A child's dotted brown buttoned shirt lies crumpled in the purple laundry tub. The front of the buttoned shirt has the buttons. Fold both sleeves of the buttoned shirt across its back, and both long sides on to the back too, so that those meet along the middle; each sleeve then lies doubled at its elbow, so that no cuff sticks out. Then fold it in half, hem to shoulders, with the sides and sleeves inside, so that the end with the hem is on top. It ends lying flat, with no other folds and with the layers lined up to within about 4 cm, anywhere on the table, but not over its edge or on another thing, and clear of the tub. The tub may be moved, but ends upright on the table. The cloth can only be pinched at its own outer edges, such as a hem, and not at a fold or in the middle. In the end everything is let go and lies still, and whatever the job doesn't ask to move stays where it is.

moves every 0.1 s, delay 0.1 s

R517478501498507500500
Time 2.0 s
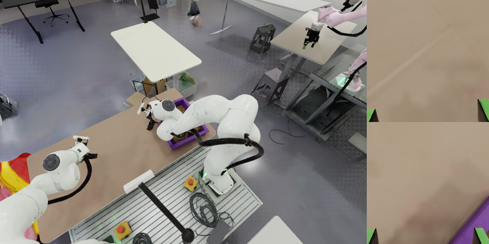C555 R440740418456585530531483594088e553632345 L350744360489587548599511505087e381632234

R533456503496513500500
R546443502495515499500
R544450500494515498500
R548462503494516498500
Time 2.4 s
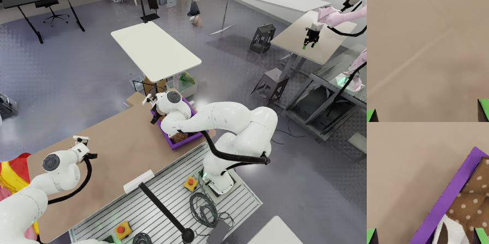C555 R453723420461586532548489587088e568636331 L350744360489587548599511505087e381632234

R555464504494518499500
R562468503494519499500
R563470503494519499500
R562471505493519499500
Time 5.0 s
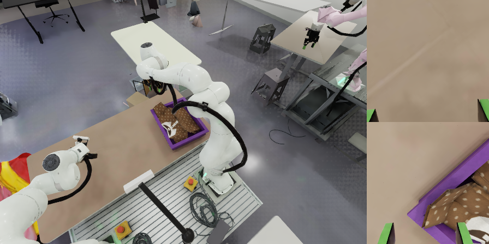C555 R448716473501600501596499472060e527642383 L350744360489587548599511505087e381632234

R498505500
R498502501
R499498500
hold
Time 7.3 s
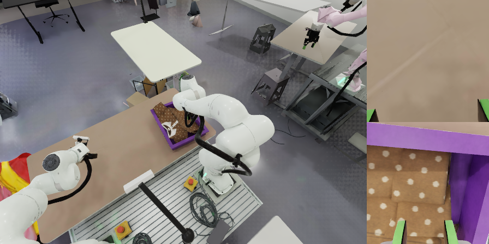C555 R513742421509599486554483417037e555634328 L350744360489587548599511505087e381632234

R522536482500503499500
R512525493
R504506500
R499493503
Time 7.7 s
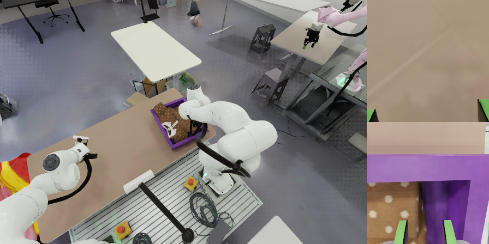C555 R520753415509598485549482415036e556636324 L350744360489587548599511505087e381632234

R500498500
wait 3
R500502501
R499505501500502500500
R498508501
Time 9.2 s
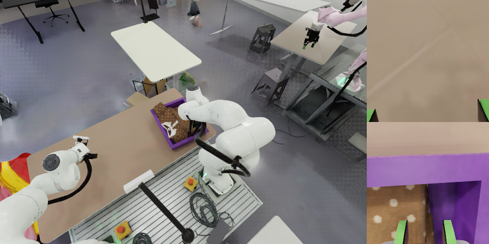C555 R519757416510598485546482413036e554634327 L350744360488587548599511505087e381632234

R498505501
R499505500
R499506500
R499507500
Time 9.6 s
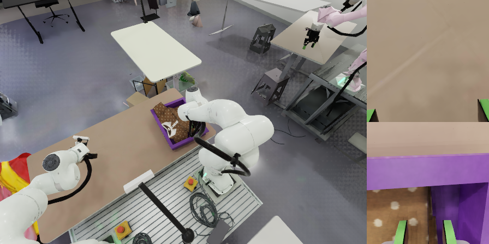C555 R519759416510598485546482413036e554634329 L350744360488587548599511505087e381632234

R499507501
R500507500
R500506500
R500506501
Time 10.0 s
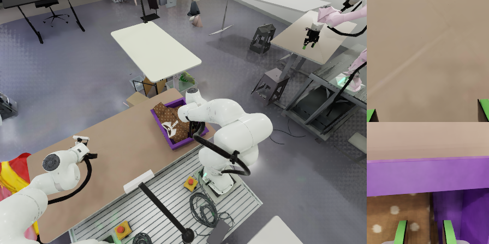C555 R519761416510598485546482413036e553633331 L350744360488587548599511505087e381632234

R499507501
R500507500
R500503500
hold
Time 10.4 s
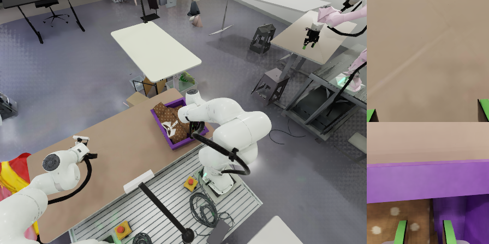C555 R519764416510598485546482413036e552633333 L350744360488587548599511505087e381632234

R500499500500501501465
R500499500500501501464
R500499500500500500468
R500500499500500500478
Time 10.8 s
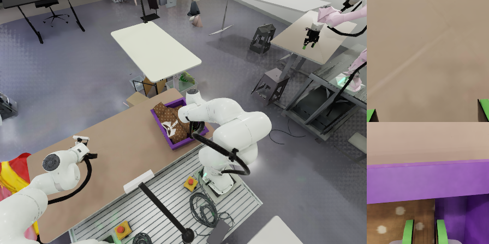C555 R519763416509598485545482413019e552633333 L350744360488587548599511505087e381632234

R500500500500500500486
R500500500500500500489
R500500500500500500489
R500500500500500500489
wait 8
R498496501500499501490
R497491503501497501490
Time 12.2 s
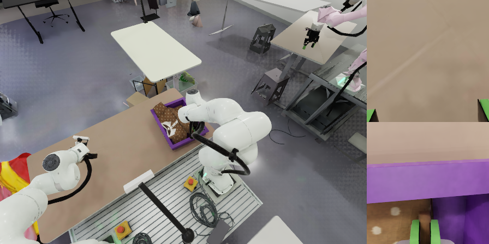C555 R519763416509598485546482413011e553633332 L350744360488587548599511505087e381632234

R495484504501495501490
R494481504502494501490
R492476505502492502490
R491473506502491503490
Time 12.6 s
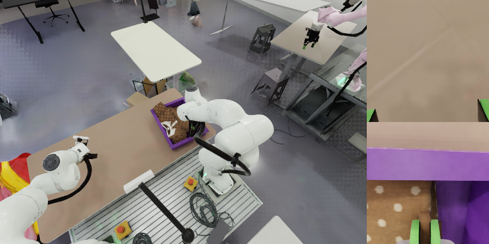C555 R516757419508599488553486416011e554634328 L350744360488587548599511505087e381632234

R488466507503489505490
R486463508503487506490
R483457508503485507490
R480454509503483508490
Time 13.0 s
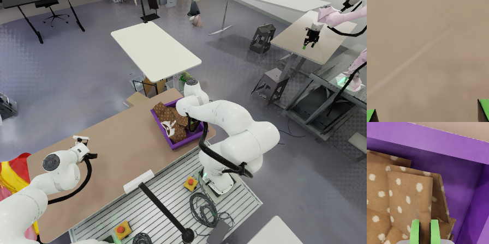C555 R511742422502600495568495427011e559636323 L350744360488587548599511505087e381632233

R477448510503481510490 L500498496496497498486
R475446510503479511490 L501495492493494497486
R473444510502479512490 L502488487488490495475
R472445509502479513490 L503486482484487493486
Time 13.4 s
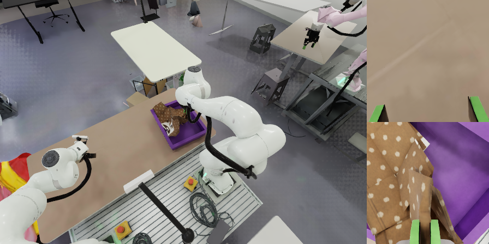C555 R500719427488599500587510451011e565638322 L350743358489591540599507511073e382632232

R471446509500479514490 L503485482483486492473
R469447508498480514490 L504486484483486492484
R466448508495481515490 L507489485484486491475
R465448507494482515490 L507488489485486491484
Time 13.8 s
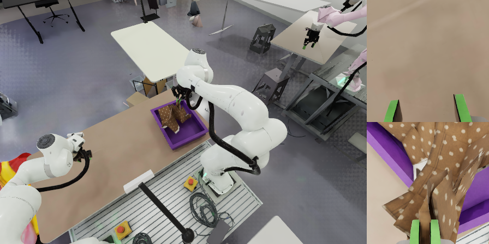C555 R487696430468594493593530480011e568636329 L352737349495599515595500531048e384632231

R465448505492483515490 L508489493490487488489
R464447504490485515490 L509491494494488486500
R462448504488486515490 L509493495500488482500
R462449504488486514490 L509494497502488481500
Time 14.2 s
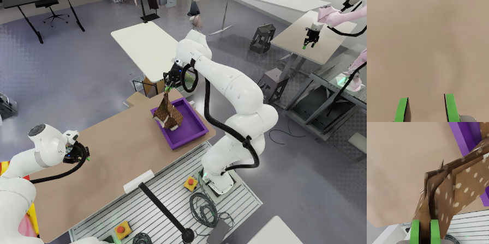C555 R472673431450583473586551497011e562633345 L356733346513599502586488550034e382632234

R460451502486489512490 L509494498504489480500
R459451501485492511490 L510494497504489481500
R457454499483494510490 L511493498504488481500
R456455498482496508490 L512493498504488481500
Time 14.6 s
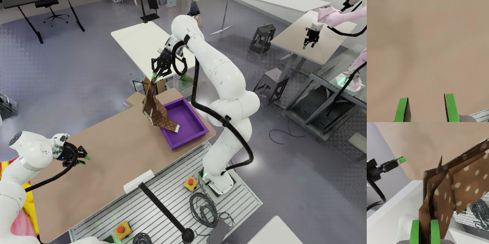C555 R454652431442564450575566497011e548633363 L360731345539591511568463563034e380632233

R454458496481498506490 L512493500504489480500
R453459496481499505490 L512494500504488480500
R456463495483500504490 L511494500504488481500
R458466496484501503490 L512494500504488481500
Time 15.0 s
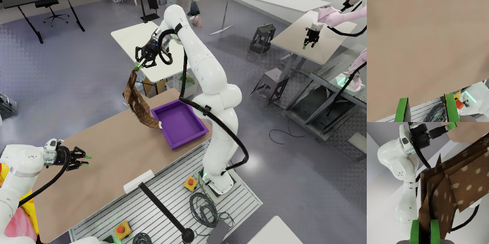C555 R434635429438541433569570479011e534637376 L365728345561575525541443571034e379632231

R462471494486502502490 L512493500505488481500
R465475495487502501490 L512493500505488481500
R469480495489503499490 L512493499504488481500
R471483496490504499490 L511493500504488481500
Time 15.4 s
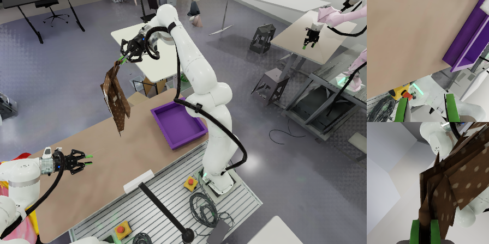C555 R419623426435525428566566464011e526642381 L370725345574554541509432573034e378632229

R476487496492503499490 L511493500504488481500
R479489496493502499490 L512493500504488481500
R484493498495502499490 L509494500504490485500
R488494498496502499490 L507496500503493489500
